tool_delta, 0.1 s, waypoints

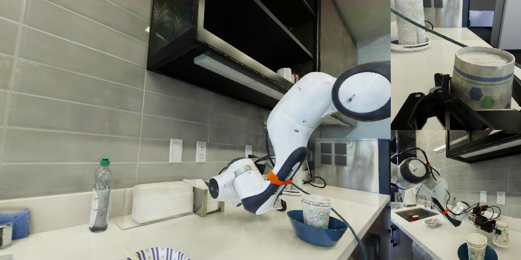R 350 164 849, 82 7 57, 57 -3 -82, 69. Camera 289, -1 -8 100, 100 -7 0

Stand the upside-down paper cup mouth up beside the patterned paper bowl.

R504504482497477504499
